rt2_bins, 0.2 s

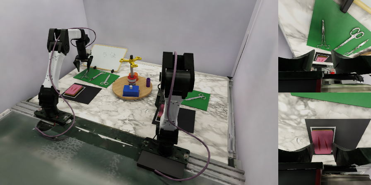R 241 -246 33, 35 3 -94, 6 -100 -1, 66. L 418 404 56, -1 0 -100, 35 -94 0, 65. Camera -473 -370 673, 75 29 -59, 37 -93 0

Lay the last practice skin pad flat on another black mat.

0 127 128 124 127 131 127 182 128 128 128 128 128 128 63
